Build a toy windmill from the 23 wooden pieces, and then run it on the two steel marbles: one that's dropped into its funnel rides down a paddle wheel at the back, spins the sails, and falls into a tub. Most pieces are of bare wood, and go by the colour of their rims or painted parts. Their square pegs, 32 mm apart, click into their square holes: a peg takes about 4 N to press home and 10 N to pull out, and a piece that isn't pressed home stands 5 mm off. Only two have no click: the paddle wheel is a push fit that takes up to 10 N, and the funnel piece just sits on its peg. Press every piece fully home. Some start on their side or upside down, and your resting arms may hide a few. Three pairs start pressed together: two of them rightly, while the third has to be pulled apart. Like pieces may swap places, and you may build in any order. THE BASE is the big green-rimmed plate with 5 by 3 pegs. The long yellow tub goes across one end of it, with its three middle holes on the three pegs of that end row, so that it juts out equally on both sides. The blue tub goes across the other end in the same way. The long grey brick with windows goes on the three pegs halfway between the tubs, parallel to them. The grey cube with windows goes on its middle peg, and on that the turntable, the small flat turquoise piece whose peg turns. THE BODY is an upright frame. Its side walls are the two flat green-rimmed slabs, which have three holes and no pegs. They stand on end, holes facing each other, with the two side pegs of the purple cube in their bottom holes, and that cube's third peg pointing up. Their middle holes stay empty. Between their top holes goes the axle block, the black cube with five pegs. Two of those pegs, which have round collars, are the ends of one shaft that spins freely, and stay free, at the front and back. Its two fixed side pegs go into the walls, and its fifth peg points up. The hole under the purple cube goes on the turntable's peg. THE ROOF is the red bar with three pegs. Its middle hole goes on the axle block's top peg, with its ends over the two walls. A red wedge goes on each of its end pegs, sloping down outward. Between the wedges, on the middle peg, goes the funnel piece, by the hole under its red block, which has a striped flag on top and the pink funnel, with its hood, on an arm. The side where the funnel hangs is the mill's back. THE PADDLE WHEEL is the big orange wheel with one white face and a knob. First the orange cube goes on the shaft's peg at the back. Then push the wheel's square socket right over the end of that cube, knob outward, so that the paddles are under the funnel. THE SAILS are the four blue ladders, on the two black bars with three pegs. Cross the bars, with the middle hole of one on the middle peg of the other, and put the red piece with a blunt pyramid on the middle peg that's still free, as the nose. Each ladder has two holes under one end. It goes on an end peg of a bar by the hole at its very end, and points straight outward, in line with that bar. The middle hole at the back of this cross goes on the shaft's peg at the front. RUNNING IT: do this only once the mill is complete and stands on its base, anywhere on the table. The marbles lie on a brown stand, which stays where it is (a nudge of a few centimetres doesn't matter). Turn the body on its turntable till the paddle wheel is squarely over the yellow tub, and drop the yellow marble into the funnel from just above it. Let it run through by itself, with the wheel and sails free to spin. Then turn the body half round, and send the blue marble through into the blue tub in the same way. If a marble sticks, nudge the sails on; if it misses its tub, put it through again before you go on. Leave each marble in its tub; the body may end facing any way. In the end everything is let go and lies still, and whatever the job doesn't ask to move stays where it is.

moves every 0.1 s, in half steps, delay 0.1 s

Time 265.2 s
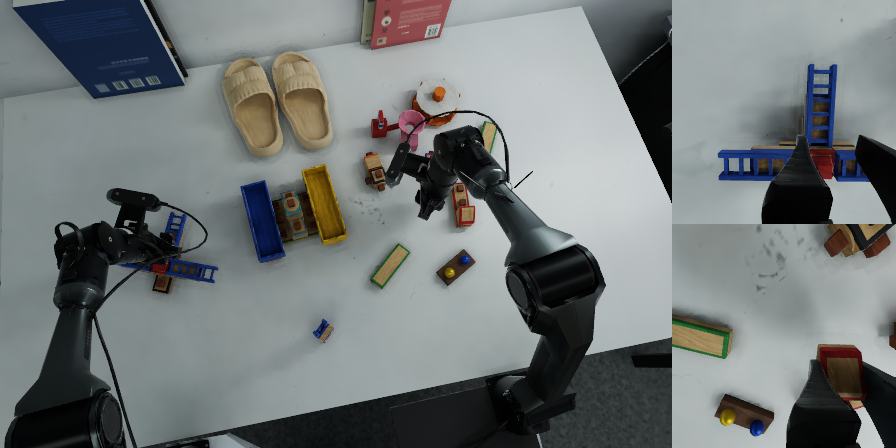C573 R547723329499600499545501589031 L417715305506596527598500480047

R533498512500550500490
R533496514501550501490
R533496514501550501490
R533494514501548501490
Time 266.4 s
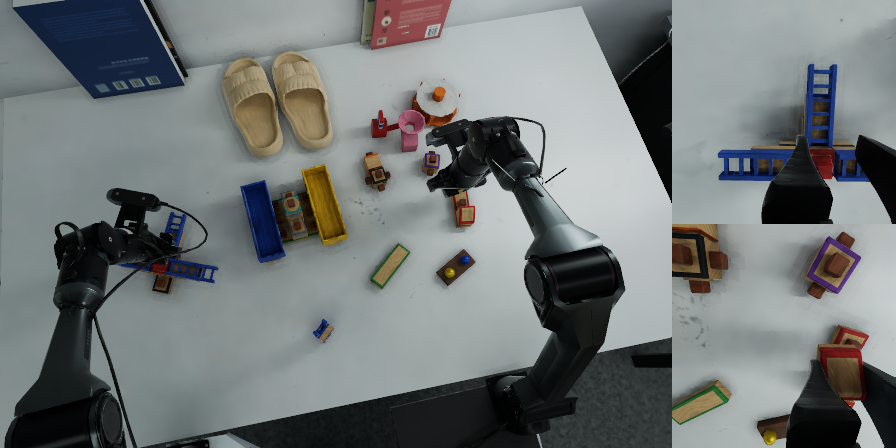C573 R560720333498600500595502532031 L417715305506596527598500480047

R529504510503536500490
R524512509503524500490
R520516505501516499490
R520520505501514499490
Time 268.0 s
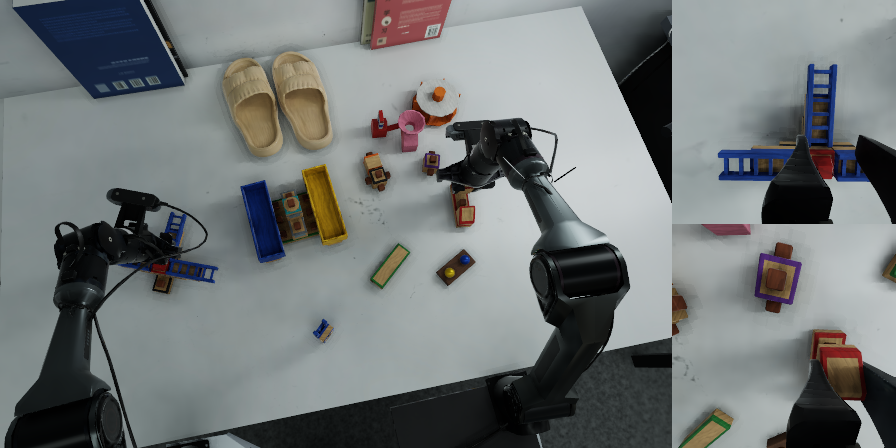C573 R565723335498600501600502506031 L417715305506596527598500480047

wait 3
R500504500
R500508500
R500508500
R500508500
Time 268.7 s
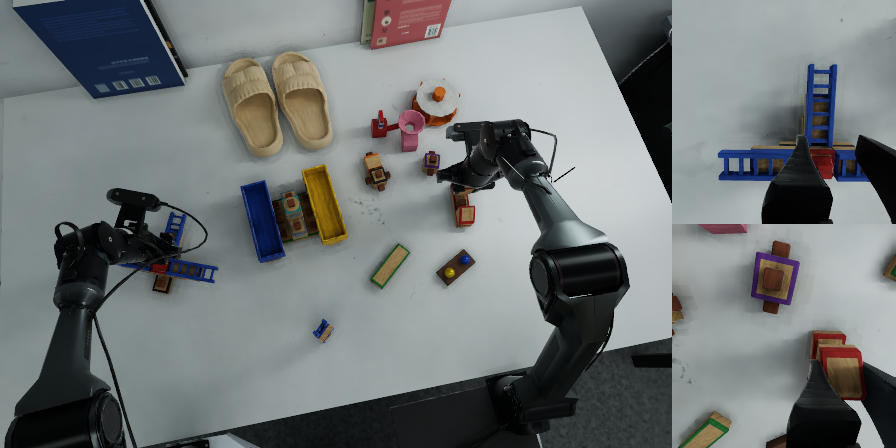C573 R566724335498600502600502506031 L417715305506596527598500480047

R500508500
R500508500
R500512503
R497518506501500501490
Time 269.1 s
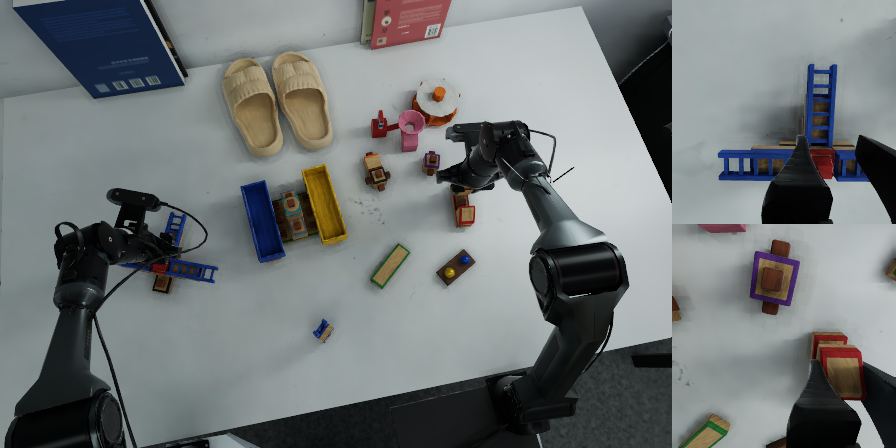C573 R566725335498600502600502506031 L417715305506596527598500480047

R500528497497502500490
R501536487491500497490
R502534483489500498490
R502532483490500499490
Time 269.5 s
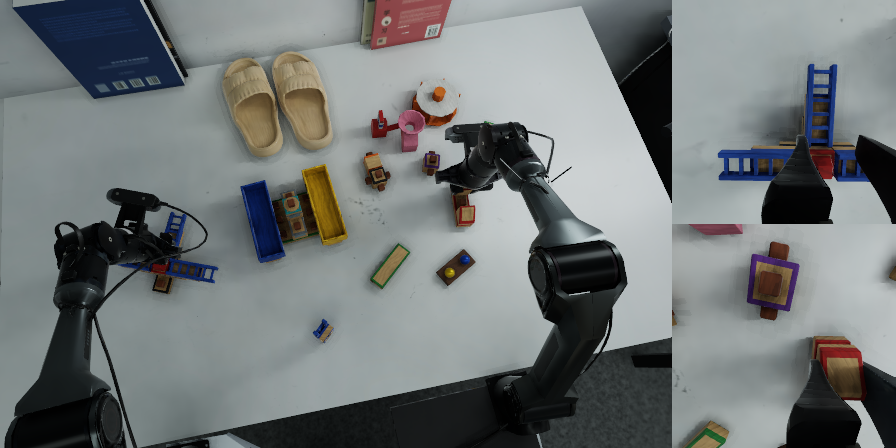C573 R566727336498600502600502505031 L417715305506596527598500480047

R502528483490500499490
R502528483490498499490
R501528484490498499490
R500512494496500499490
R499494504503500500490
R499494504
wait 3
R499500501497500500490
R500502500494500500490
R500512494492500500490
R501520490490500499490
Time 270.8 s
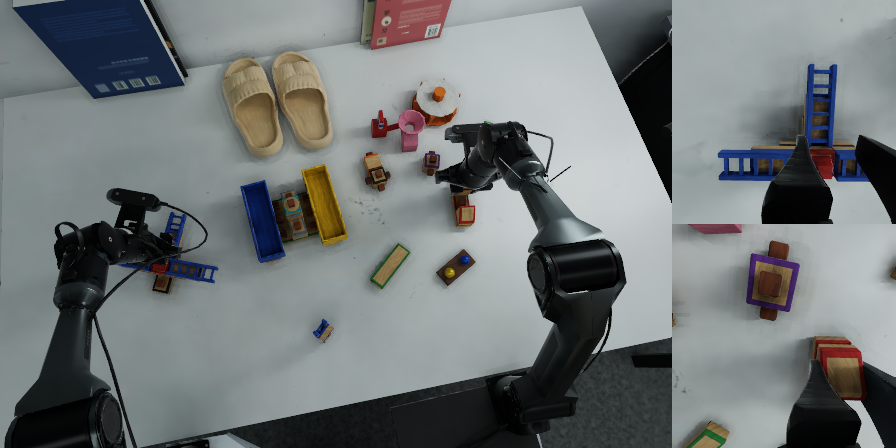C573 R566727336498600501600501505031 L417715305506596527598500480047

R502524486490500499490
R502524486489500500490
R504526484489500500490
R504530481487500499490
R504536479487500499490
R503540476484502499490
R505540474484502499490
R505540474484500499490
R505540474484500499490
R505540474484500499490
R503540476484500499490
R503540476484500499490
R505540474484502499490
R505540474484502499490
R505540474484500499490
R503540476484500499490
R505540474484500499490
R505540474484500499490
R505540474484500499490
R505540474484502499490
R500500500500500500490
hold
R500506497
R500506497
R500500500500500500490
R500496503503500500490
R500496503503500500517
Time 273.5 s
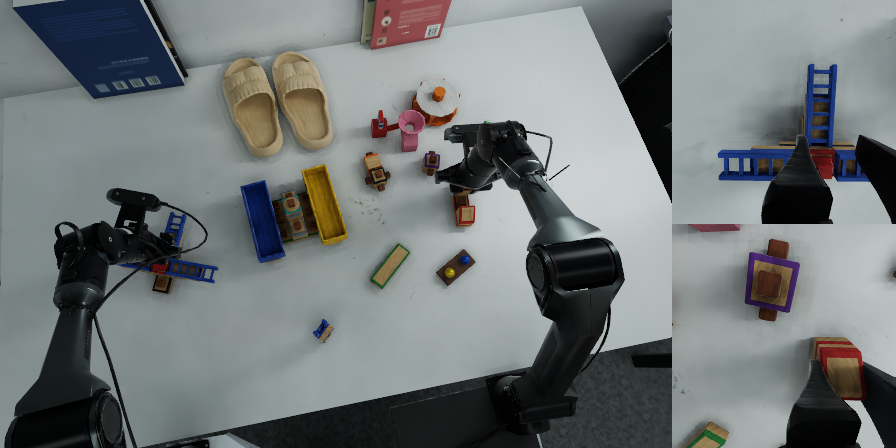C573 R566728336499600500600501505031 L417715305506596527598500480047

R500498503501500501517
R499496501500500500511
R499494501
R499494501
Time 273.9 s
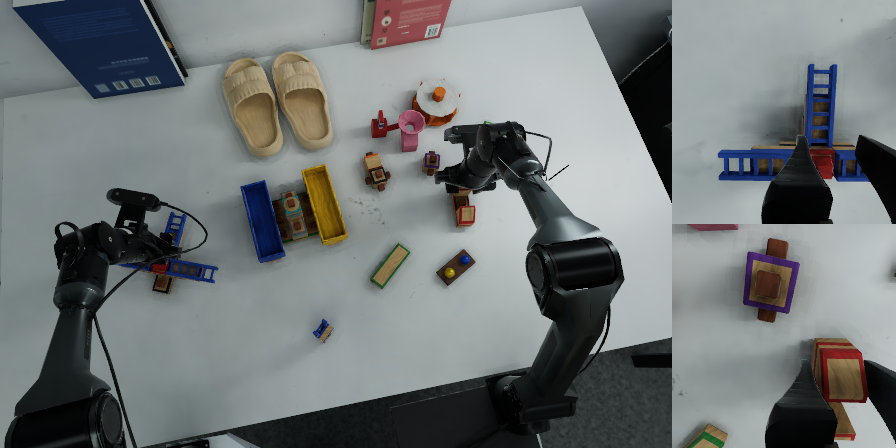C573 R566728336499600500600501505046 L417715305506596527598500480047

R499492501
R499446499
R499402499
R500414497
R500442497
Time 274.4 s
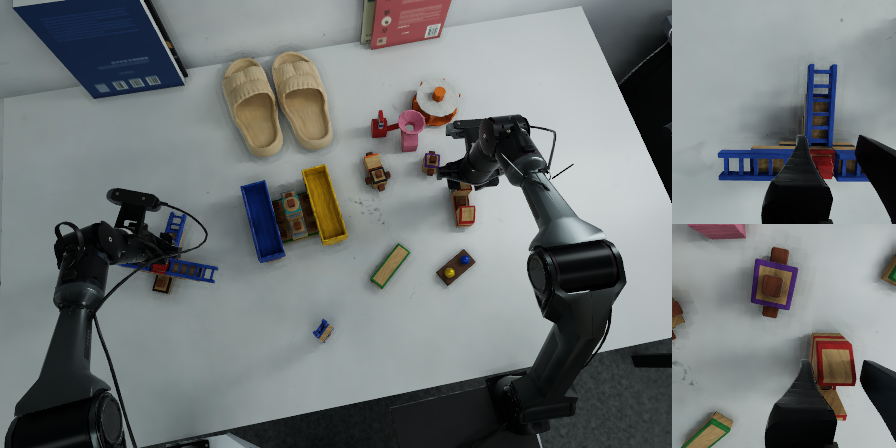C573 R566721336499600500600501505047 L417715305506596527598500480047

R501476496
R501490499
R500490500
R500490500
R500490500
R500492500
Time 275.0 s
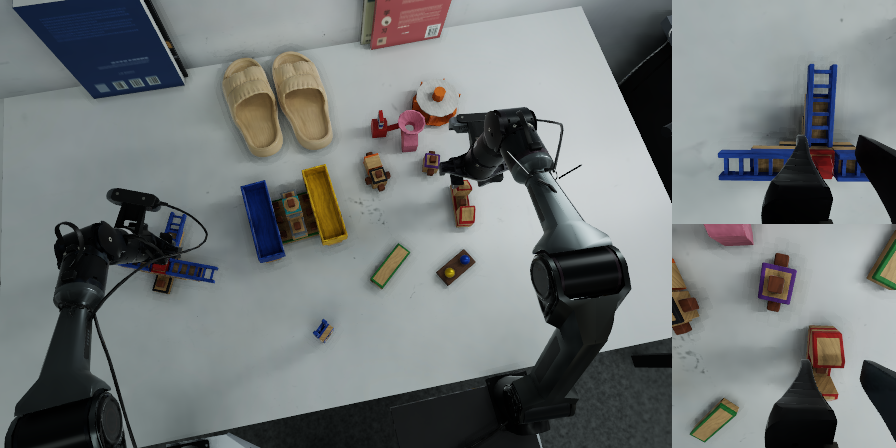C573 R566717336499600500600501505047 L417715305506596527598500480047

R500494503
R499496501
hold
hold
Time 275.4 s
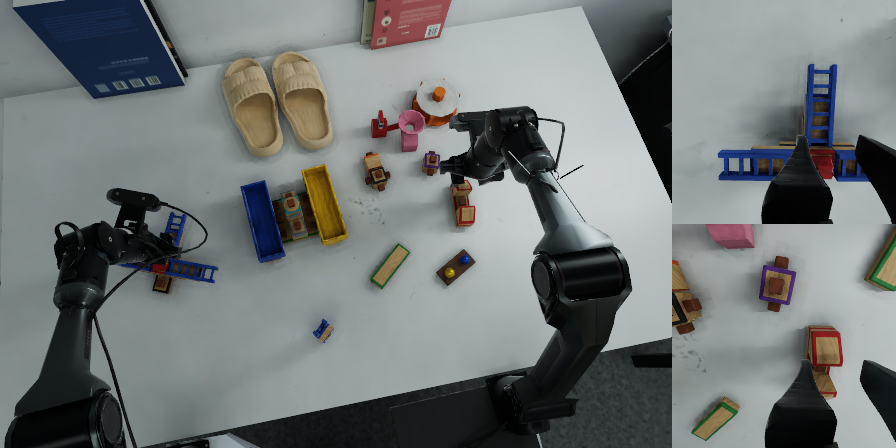C573 R566716336499600501600501505047 L417715305506596527598500480047

hold
L530494503501490493500
L560486506500482486500
L567484508499478483500
L579480503496474477500
L586476501495472473500
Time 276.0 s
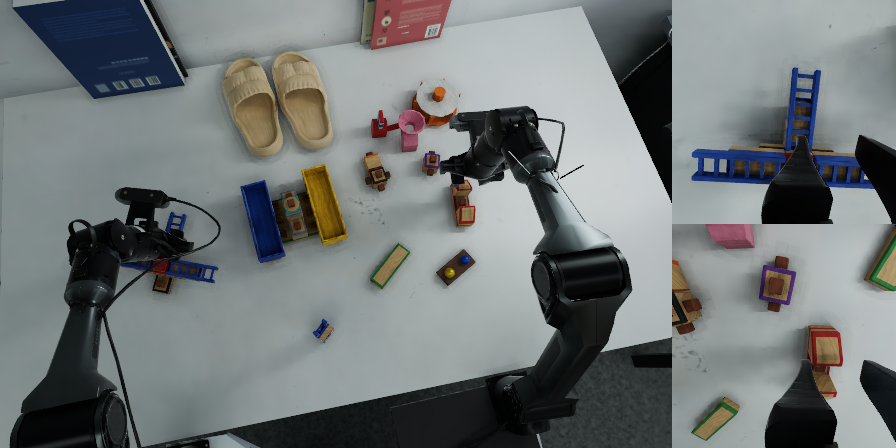C573 R566716336499600501600501505047 L424715306509596526599494489047

L572476499496476477500
L576478495495476476500
L582480491492472476500
L570482492492476479500
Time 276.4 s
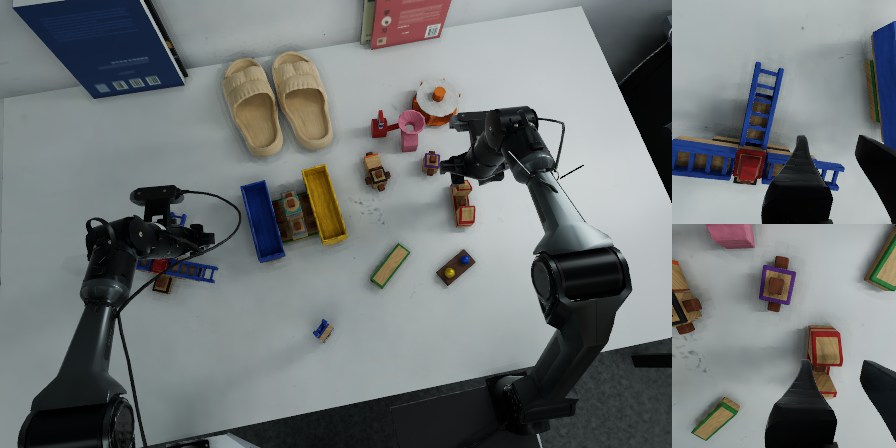C573 R566716336499600501600501505047 L436713306516596525598482503047

L574484485488476478500
L580484479486474476500
L567486481488478481500
L571488476485476481500
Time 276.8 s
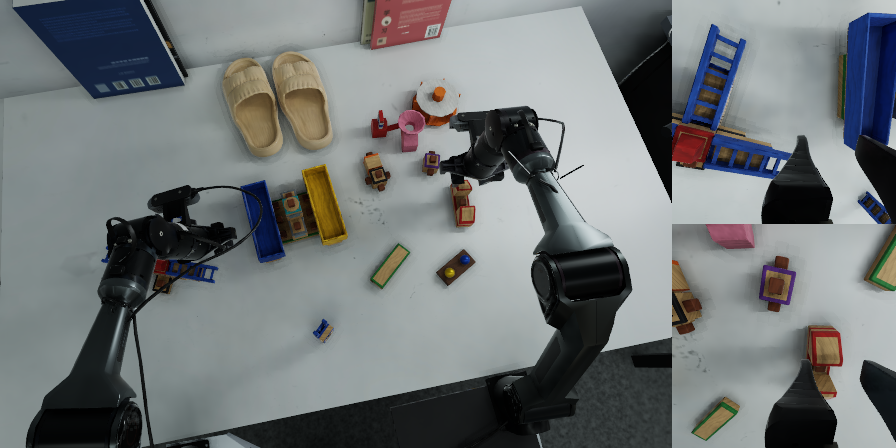C573 R566716336499600501600501505047 L447712304523595521594473519047

L575490469481476479500
L565492471484480482500
L567494464480478484505
L571498457475476482505
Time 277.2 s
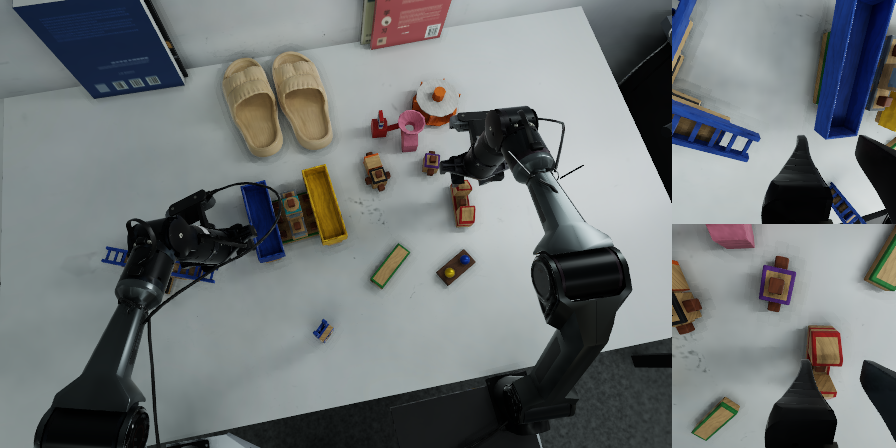C573 R566716336499600501600501505047 L458711300529594516588467533048

L558498461478480485500
L561502453475480485500
L566506447471478487500
L554504454476480488500
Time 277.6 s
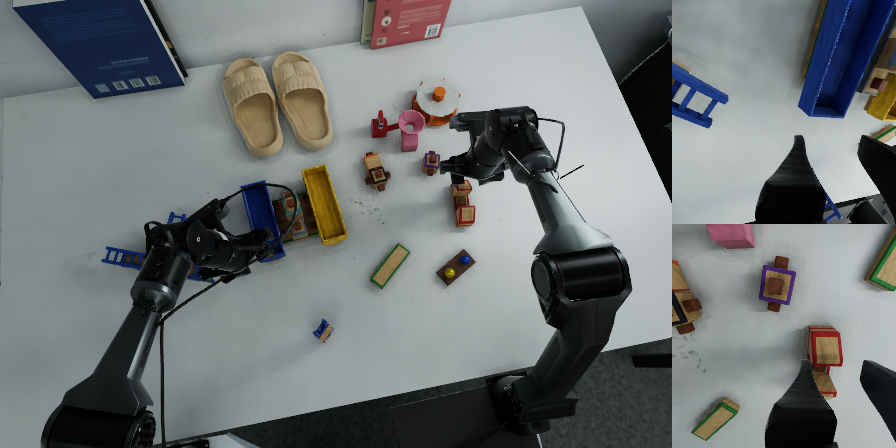C573 R566716336499600501600501505047 L467711295535593509581466547051

L553506449473480491500
L557508441467478491500
L546506450474482492500
L548510443470482494500
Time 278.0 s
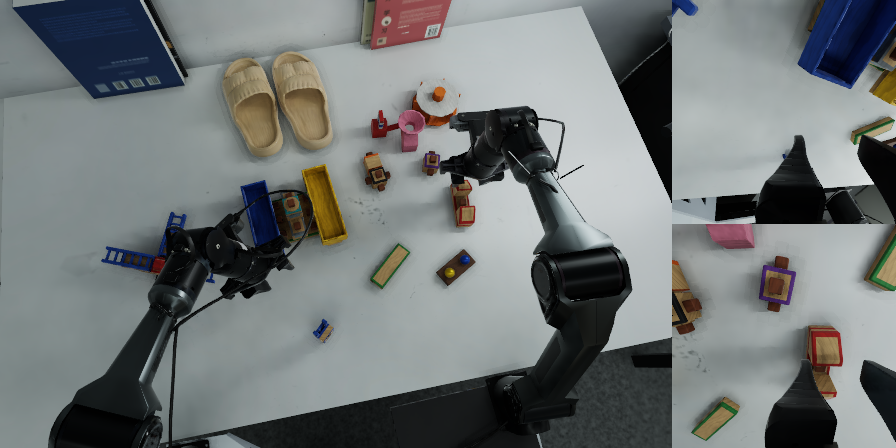C573 R566716336499600501600501505047 L475712289538593501574469559051

L552514436466480496500
L541510448470484497500
L538512445469484498500
L535514445470484500500
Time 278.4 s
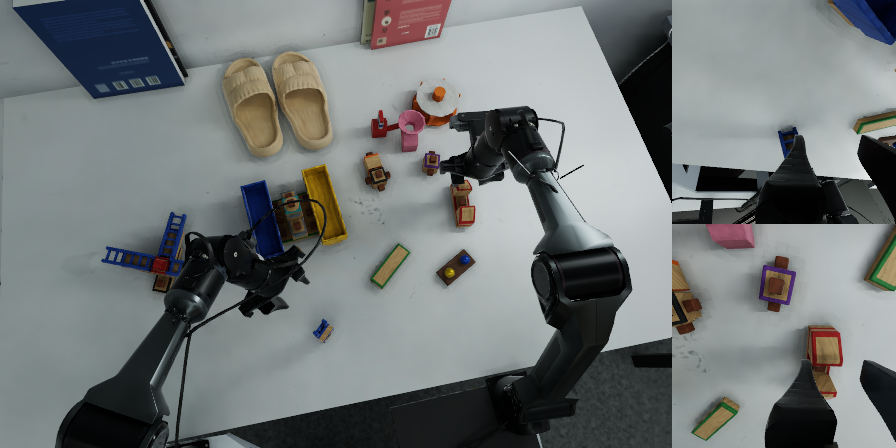C573 R566716336499600501600501505047 L483713281541591491566477571051

L533514444470484500500
L524510457476488499500
L520510461480490501500
L517510464482492502500
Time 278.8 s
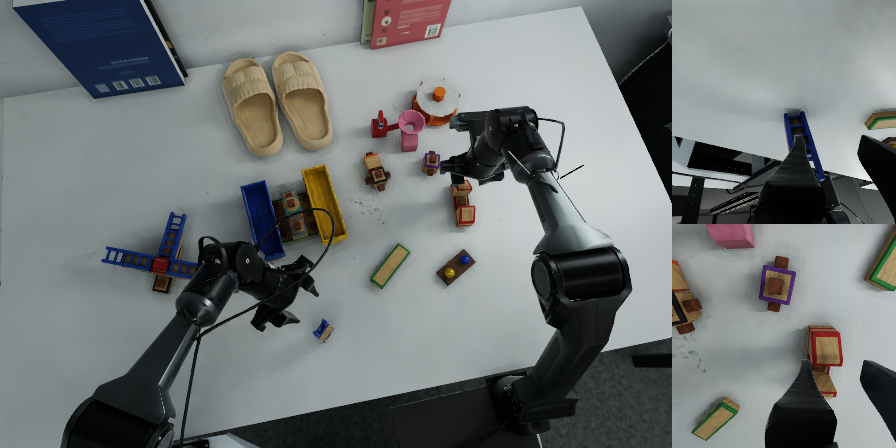C573 R566716336499600501600501505047 L487715275542589484560486579051

L517510464482494502500
L514508467483494501500
L513508468483494501500
L513508468483494501500
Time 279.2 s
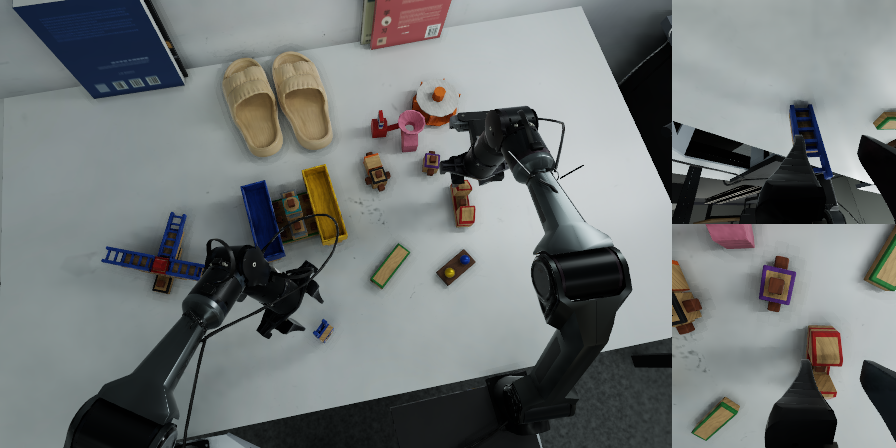C573 R566716336499600501600501505047 L489716272541589480558491581051

L513508468485496502500
L512508470486496500500
L509506476489496500500
L506504481492498500500
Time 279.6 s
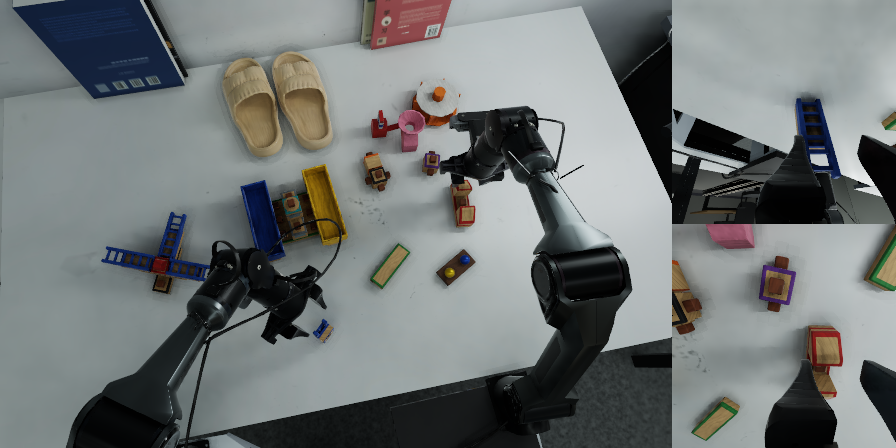C573 R566716336499600501600501505047 L490716269542588477555496583051

L504504484492500500500
L504504484493500499500
L502504486494500500500
L504502487
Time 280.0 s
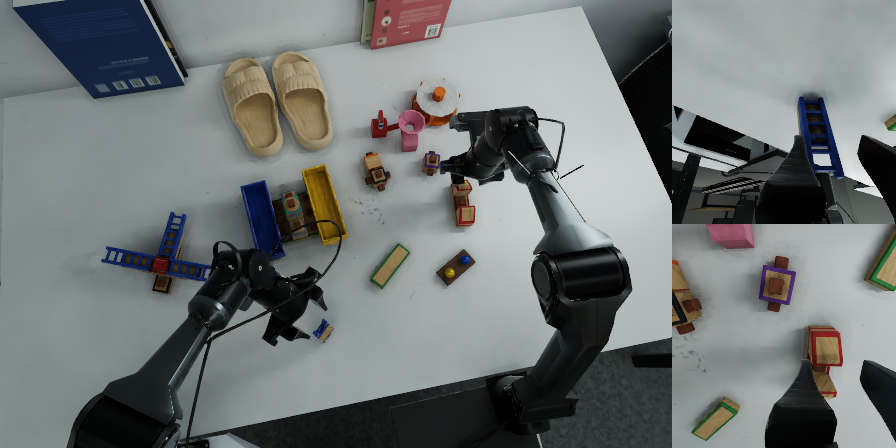C573 R566716336499600501600501505047 L491717268542587475555497584051

L502502489
L501500493
L501500496
hold
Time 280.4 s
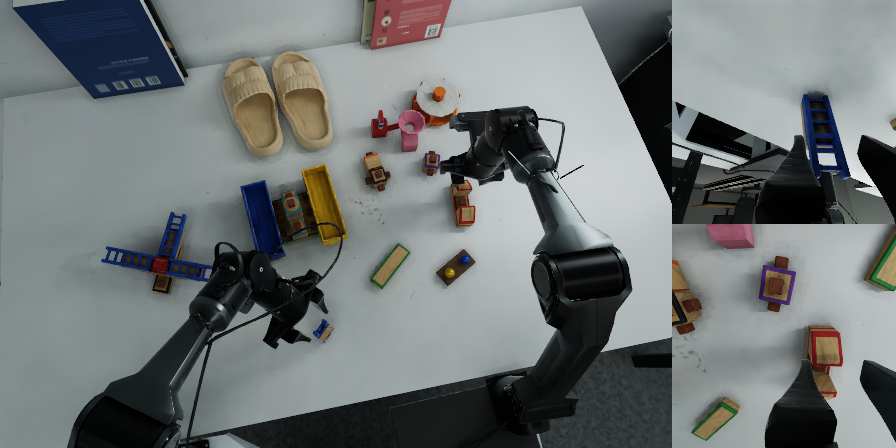C573 R566716336499600501600501505047 L491717267542587474555499584051

hold
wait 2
L504522498500506500500
L510544495500512500500
L511550494500514500500
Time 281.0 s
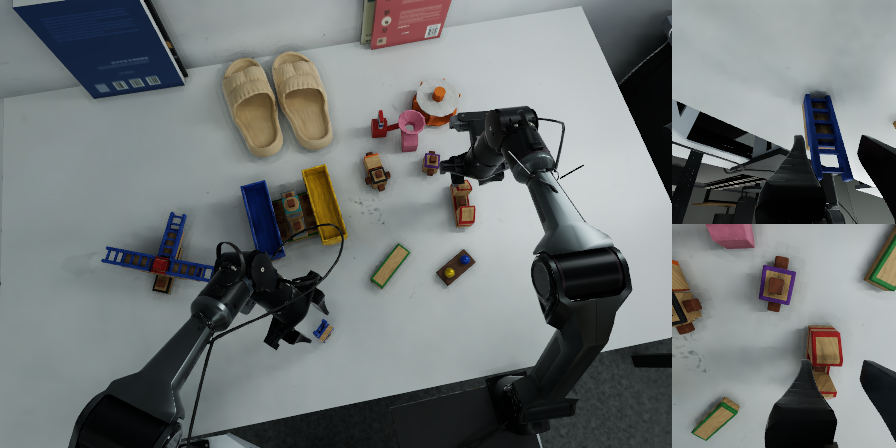C573 R566716336499600501600501505047 L491718266541587472556500583051

L511548500503510500500
L510538501506506500500
L510532504507502498500
L507520504
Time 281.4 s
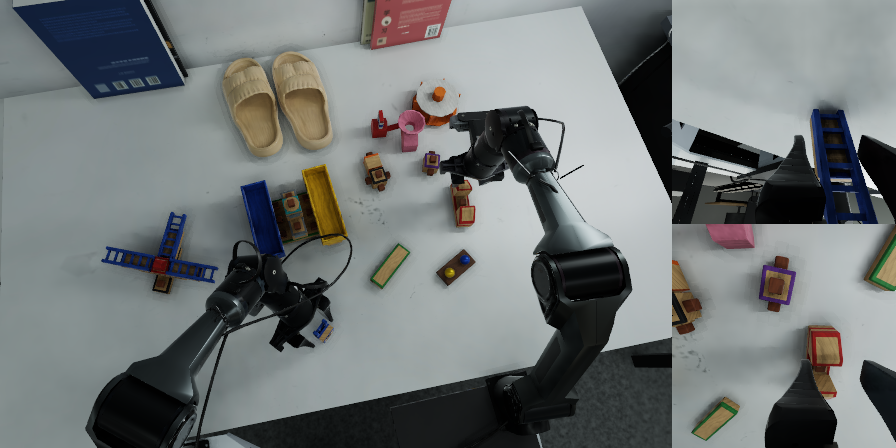C573 R566716336499600501600501505047 L493726264539587469560502580051

L504512507
L502504507504500498466
L502504507503502500466
L502502507503502500480
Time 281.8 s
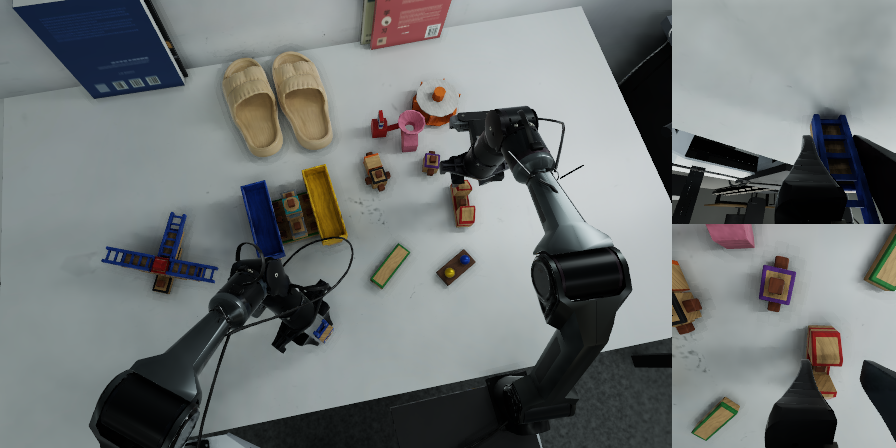C573 R566716336499600501600501505047 L494727264539587469560501580037

L500502508503500500487
L500502506503502500487
L500502506503502500487
L500484506
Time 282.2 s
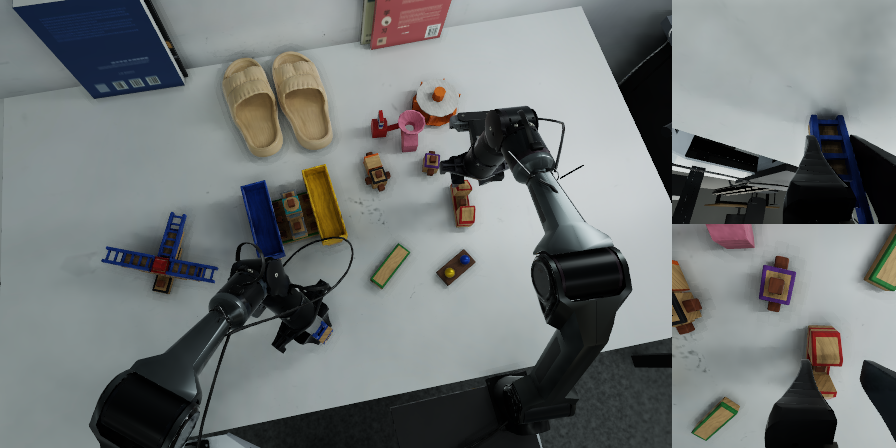C573 R566716336499600501600501505047 L494727264539587469560501580031

L500466506
L497450503
L496440496
L496452496
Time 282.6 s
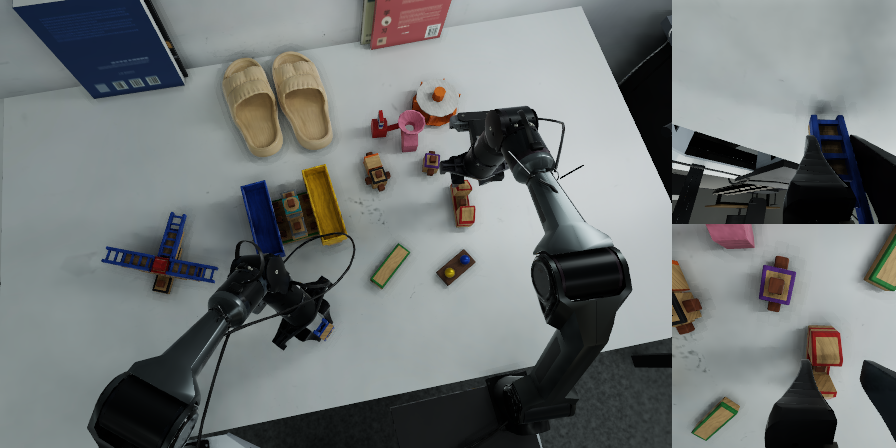C573 R566716336499600501600501505047 L494725265540587470561500580031

L494470495
L494482495
L496486496
L496486496
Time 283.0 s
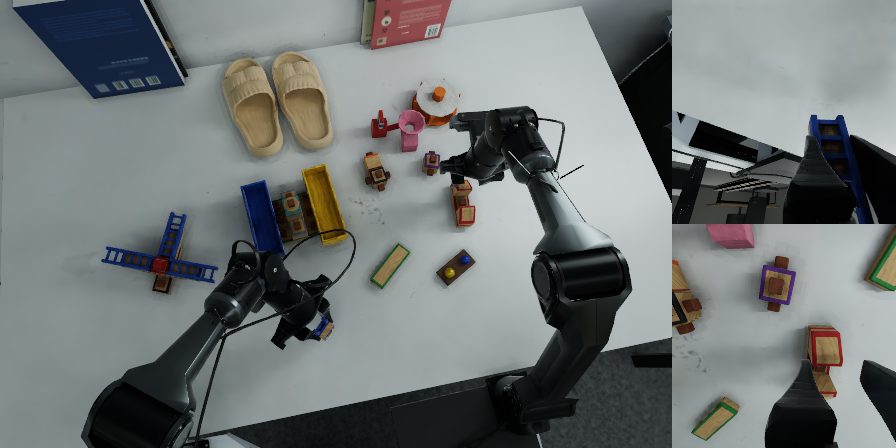C573 R566716336499600501600501505047 L494721265540587470561500580031

L496486496
L497490497
L499494499
hold
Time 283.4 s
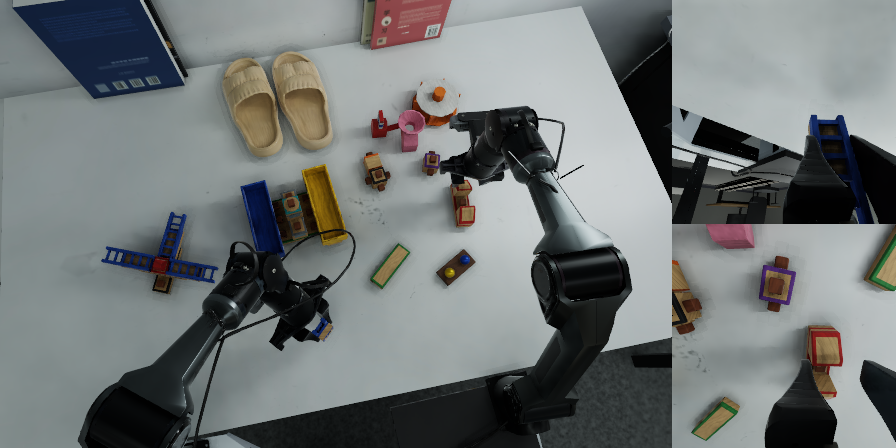C573 R566716336499600501600501505047 L494719265539587470561500579031

hold
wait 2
L489464506517498497490
L479428511532496492490
L461422521544494494490
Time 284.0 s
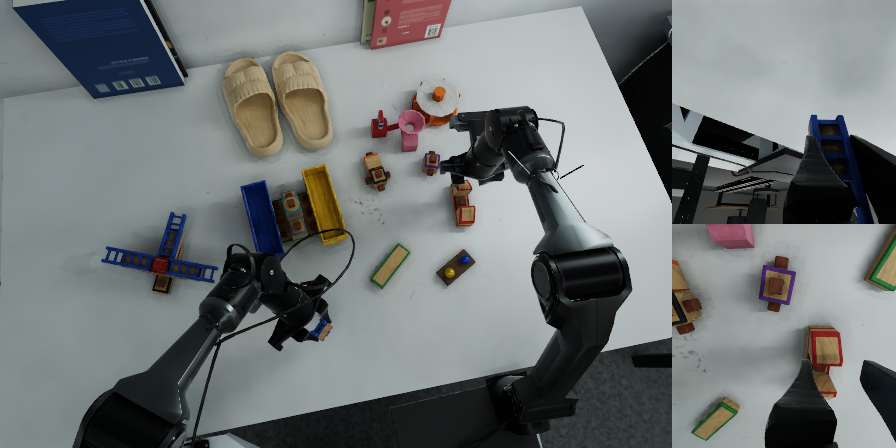C573 R566716336499600501600501505047 L493715265540588474561495579031

L447436530547492497490
L431460539545490504490
L424474547547488508490
L445488536533492509490
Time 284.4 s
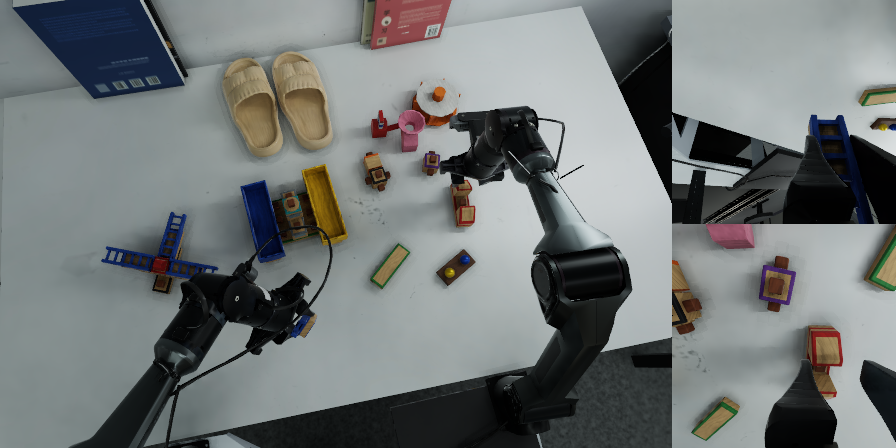C573 R566716336499600501600501505047 L485703268542591498558475578031

L442494536531492510490
L432496541534492513490
L442498536530494512490
L436498539530494515490
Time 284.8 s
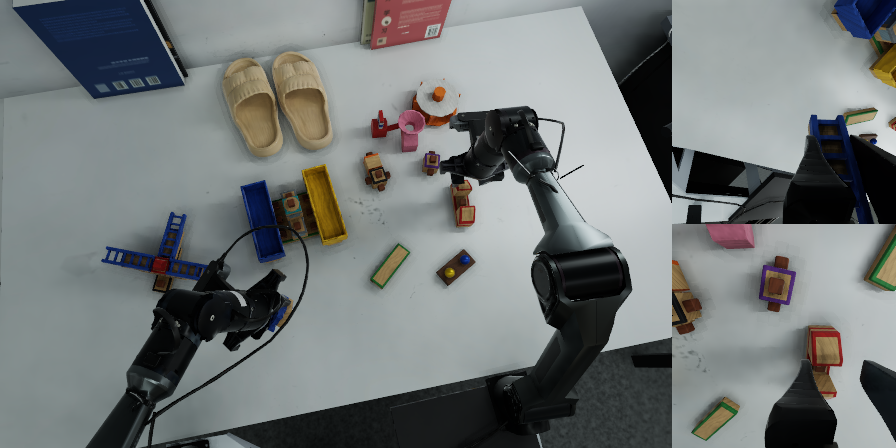C573 R566716336499600501600501505047 L475701274536592516556465575031

L428498542533492517490
L435498538529494516490
L429498538532494519490
L425498539532496522490
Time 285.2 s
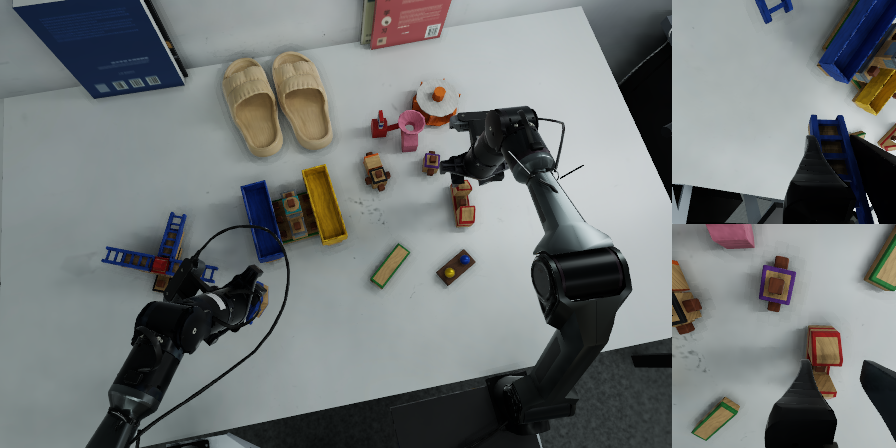C573 R566716336499600501600501505047 L465700279528591531557458571031

L432500535529496519490
L428498536529498522490
L421496535532498524490
L430496531528498523490
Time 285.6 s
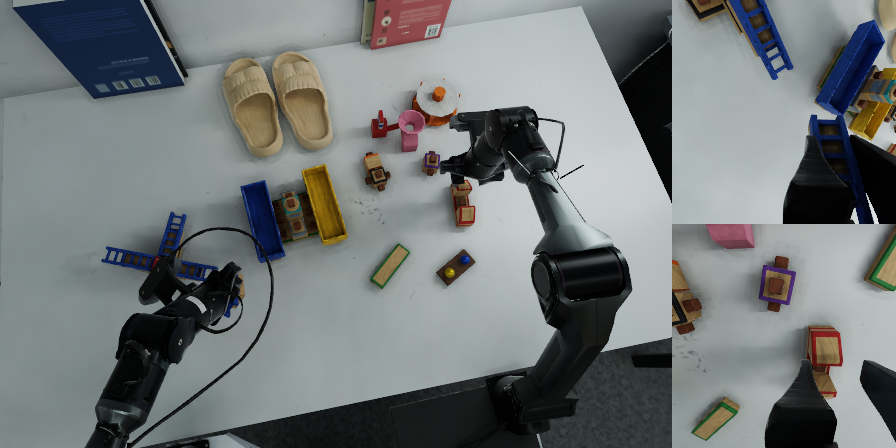C573 R566716336499600501600501505047 L454700284517588545560455566031

L427494531528500526490
L422492531531500529490
L434492526526500525490
L430490525526504527490
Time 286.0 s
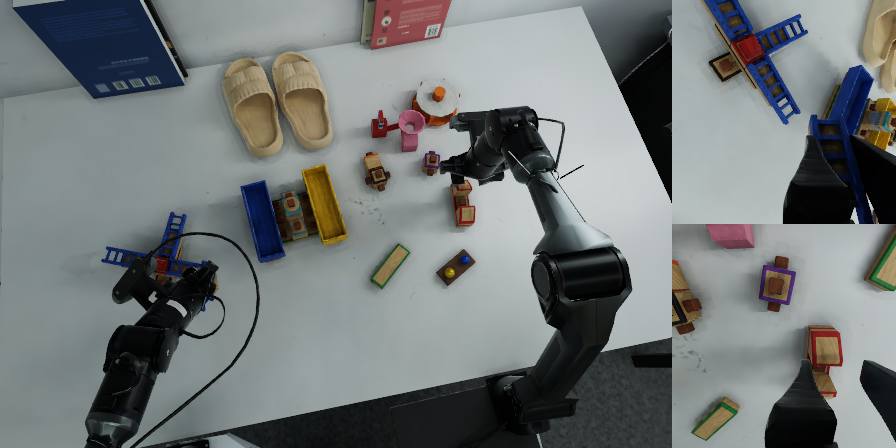C573 R566716336499600501600501505047 L441699288505582557565454560031

L423488524528504532490
L441490519522504526490
L441490516522508529490
L434488515525510534490
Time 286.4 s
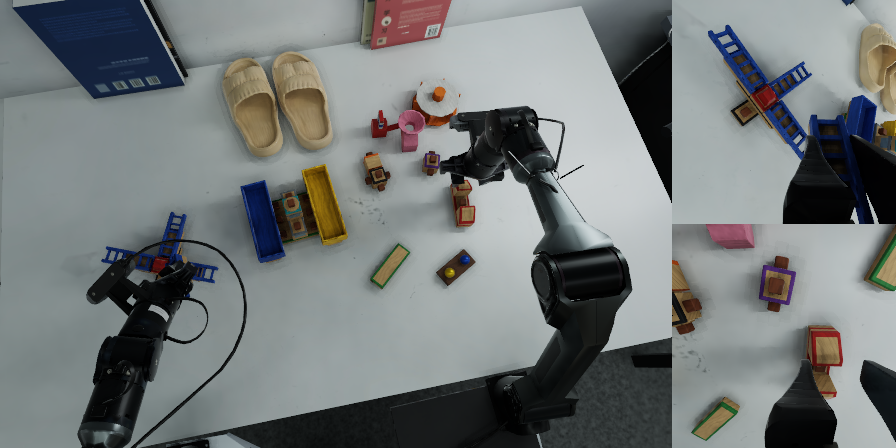C573 R566716336499600501600501505047 L431698290495576565572457555031

L427488514527514542490
L431488512526516543490
L442490509523522543490
L451494506520524543490
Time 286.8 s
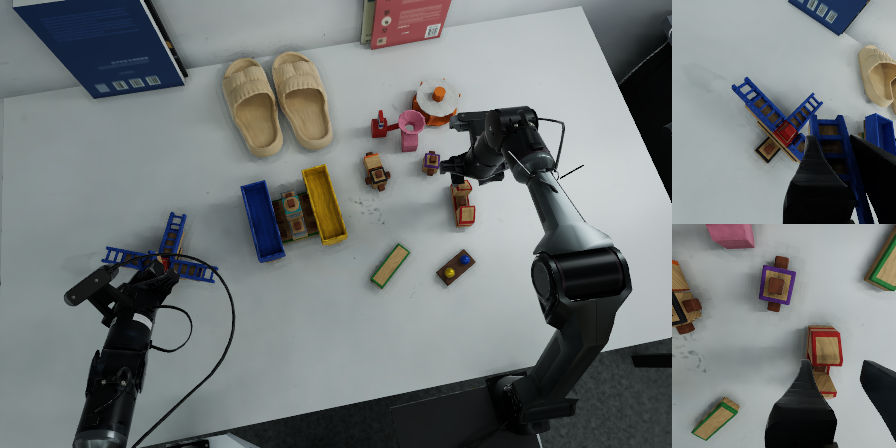C573 R566716336499600501600501505047 L419697291484564575583468545031

L463500501517530543490
L474506498514534541490
L490514493511538538490
L504522490508542532490
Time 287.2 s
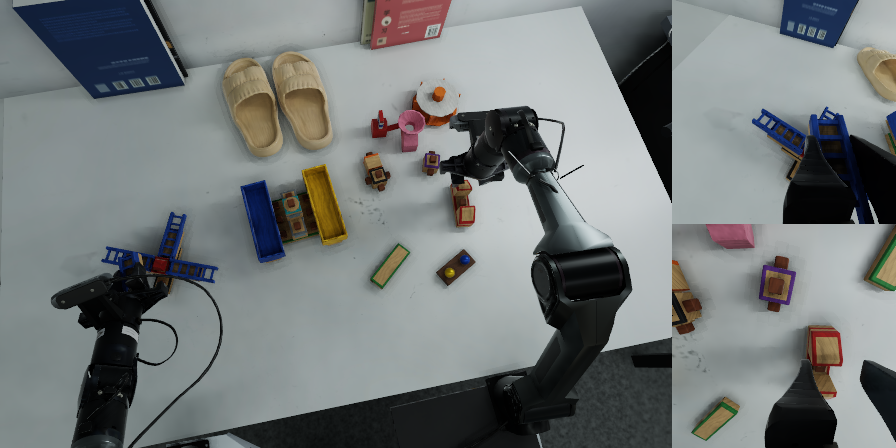C573 R566716336499600501600501505047 L412697291480555581593485533031

L516534485504544525490
L525542482502548521490
L532548480500548514490
L536544482499546507490
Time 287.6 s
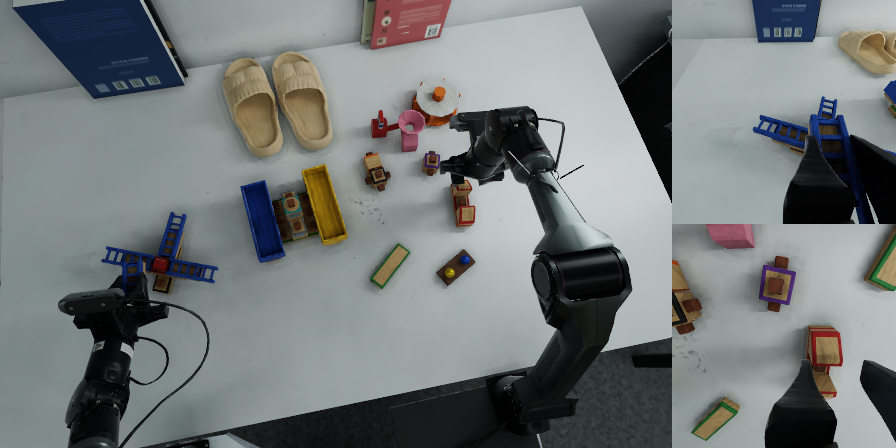C573 R566716336499600501600501505047 L412702288492550586600502508031

L533536485499538501490
L520530494499528499490
L507526498500520497490
L501522501501514496490
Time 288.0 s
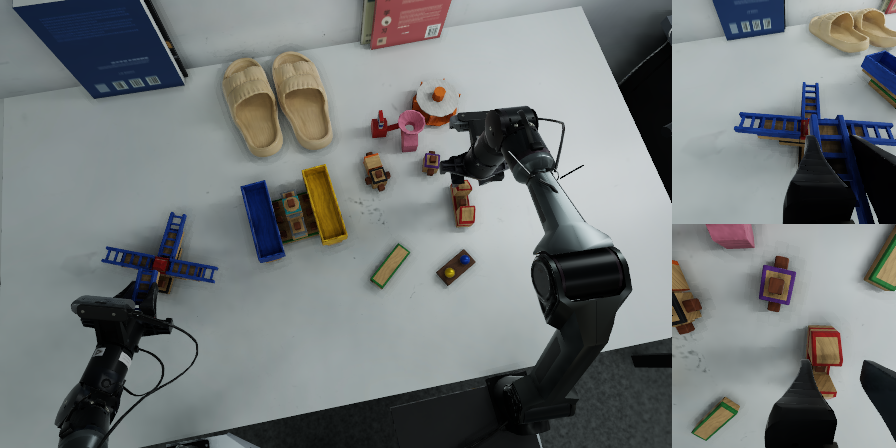C573 R566716336499600501600501505047 L415708285507551586599505489031

L499516504501512496490
L496512507504510496490
L497508506504508496490
L500508506503506497490
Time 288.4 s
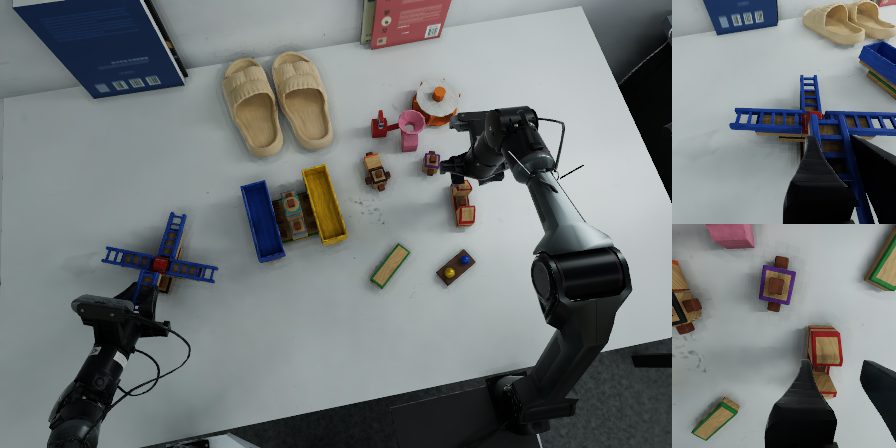C573 R566716336499600501600501505047 L414711285511552585599504485031

L502510504503504497490
L503506503
L503502503504502496490
L503498503504500496490
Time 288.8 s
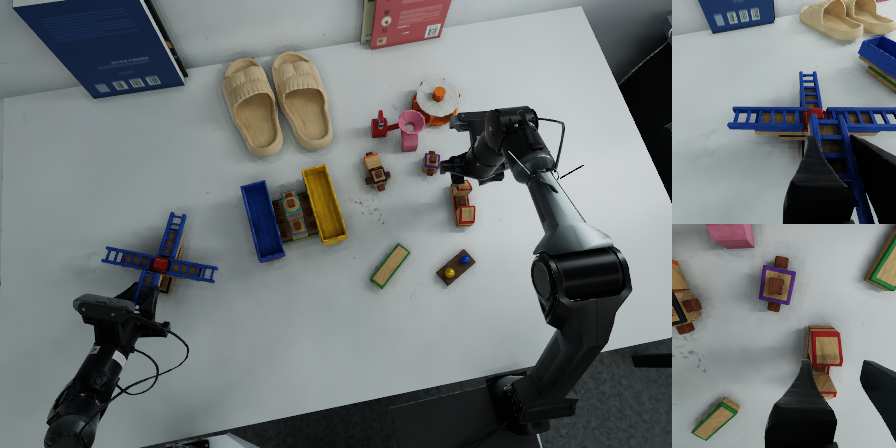C573 R566716336499600501600501505047 L414712286513553584598504482031

L503498503503500494490
L503498503503500494490
L503498503503500494490
hold
hold
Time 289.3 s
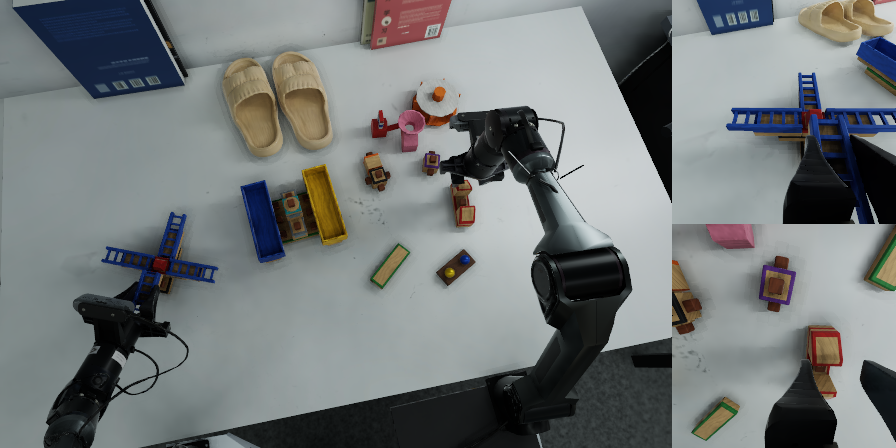C573 R566716336499600501600501505047 L414712286514552584598504482031

hold
hold
hold
L497504503
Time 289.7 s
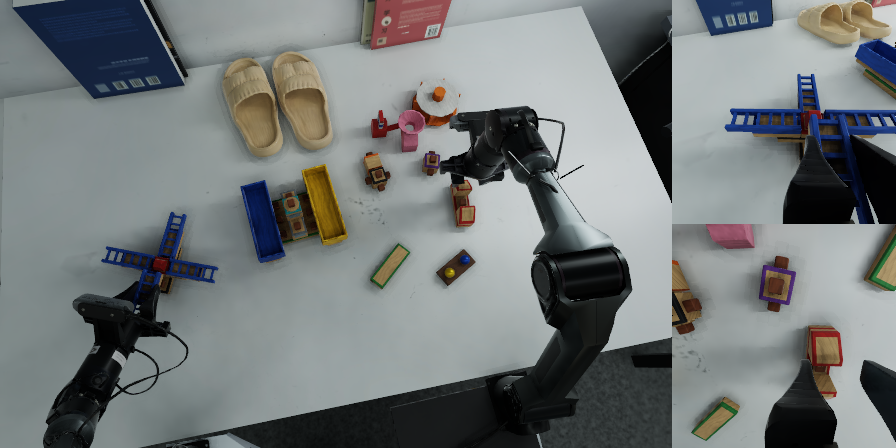C573 R566716336499600501600501505047 L415712286514551585598503481031

L495506506
L496504504
L497502503
L500502503
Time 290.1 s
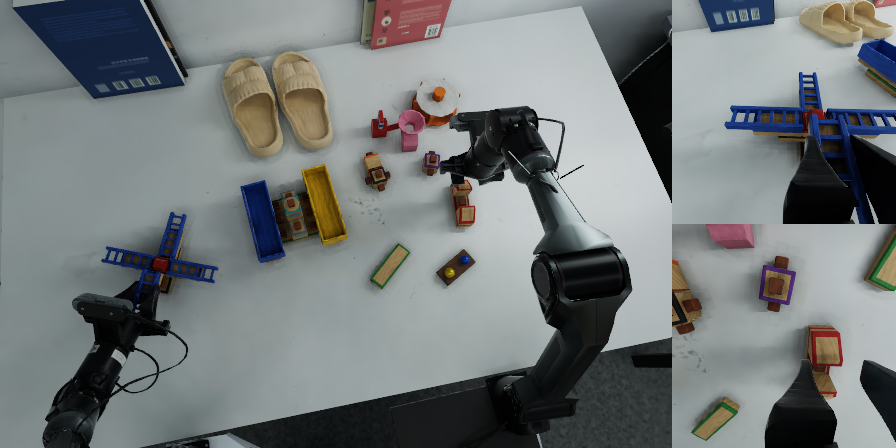C573 R566716336499600501600501505047 L414713286515551585598501482031

L501502501
L501502501
hold
hold
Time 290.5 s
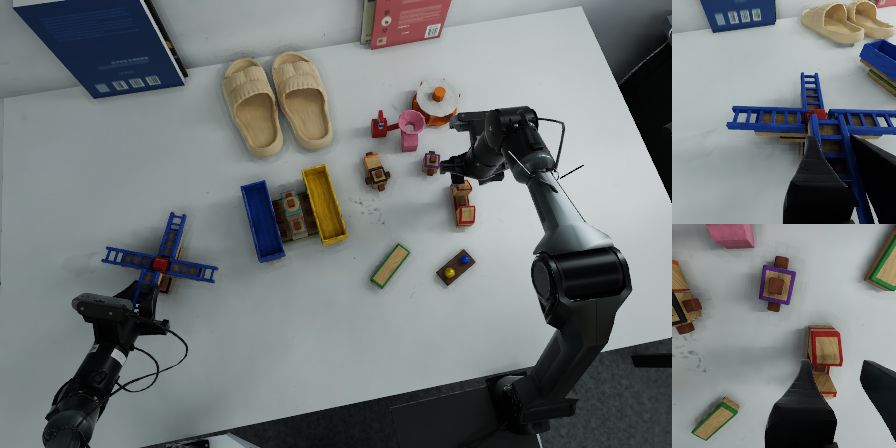C573 R566716336499600501600501505047 L414713287514551585599502483031

hold
hold
L504504498
L503508497
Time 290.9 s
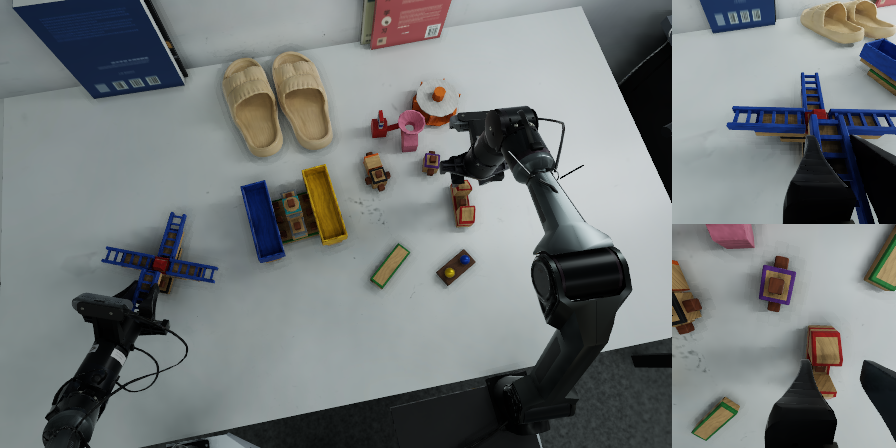C573 R566716336499600501600501505047 L414713287514551585598502483031

L503516497
L504524496
L504526496
L504524498500502500490
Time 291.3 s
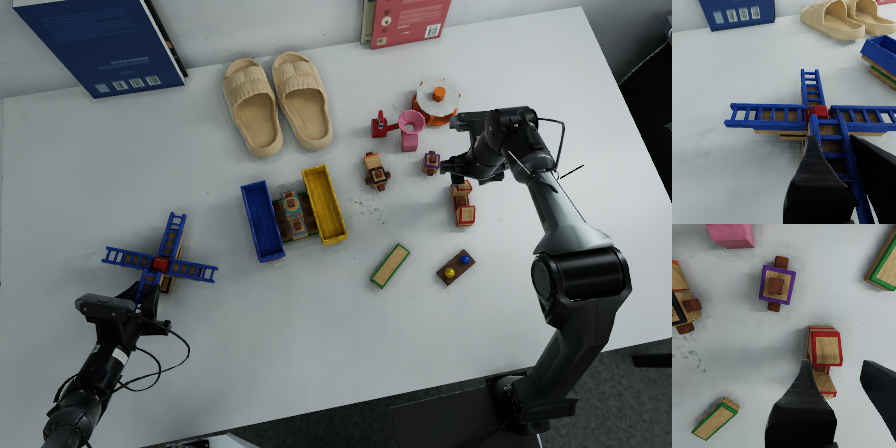C573 R566716336499600501600501505047 L414716287514551585598502482031

L504520498
L504518498
L503518497
L503520497
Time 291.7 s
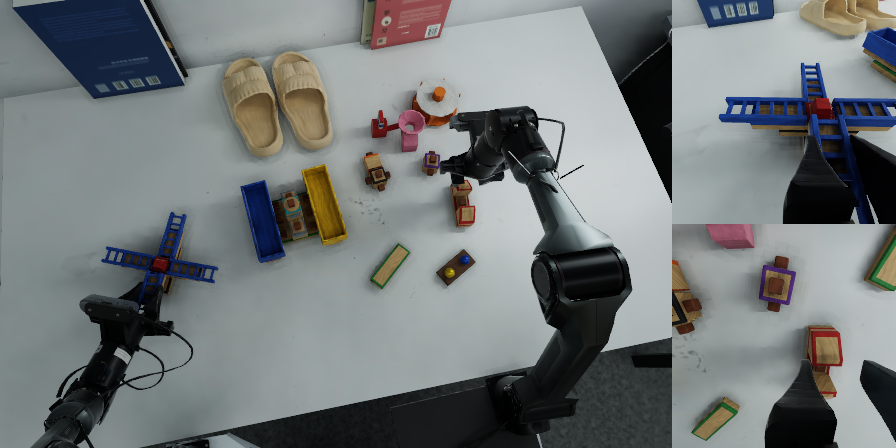C573 R566716336499600501600501505047 L414719287515551585598503482031

L504514496
L506510497
L506506497
L504506496
